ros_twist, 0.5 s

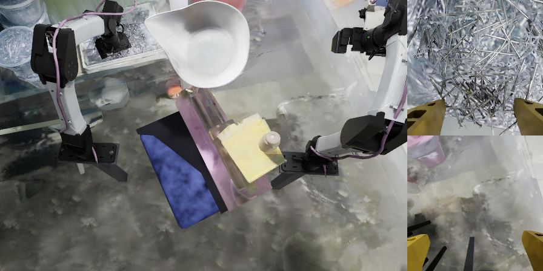R 279 -449 304, 45 -1 -89, -2 -100 0, 94. L 424 360 38, 27 17 -95, 52 -85 -1, 69. Camera -262 -20 969, 34 1 -94, 5 -100 1

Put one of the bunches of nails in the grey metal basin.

right_twist: {linear: {x: 0.000, y: 0.000, z: 0.000}, angular: {x: 0.00, y: 0.00, z: 0.00}}
right_gripper: {position: 0.094}
left_twist: {linear: {x: 0.007, y: 0.003, z: -0.030}, angular: {x: 0.00, y: 0.01, z: 0.03}}
left_gripper: {position: 0.068}
